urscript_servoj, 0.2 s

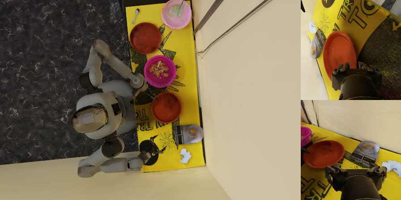R joints -121 72 71 135 19 -32 -38, 299 -342 130, 78 22 -59, 29 -96 3, 102. L joints 56 -48 19 -121 53 1 53, 348 -31 25, 32 -58 -75, -42 62 -66, 31. Camera 324 30 1994, -1 -3 -100, 95 -32 0
servoj([-2.1129, 1.2486, 1.2474, 2.3564, 0.3301, -0.5502, -0.6651]) # right
rq_move(0) # right
servoj([0.9836, -0.8384, 0.3393, -2.1081, 0.9184, 0.0155, 0.9233]) # left
rq_move(178) # left

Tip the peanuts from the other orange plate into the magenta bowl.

servoj([0.9877, -0.8246, 0.3325, -2.1270, 0.9118, 0.0184, 0.9259]) # left
rq_move(164) # left
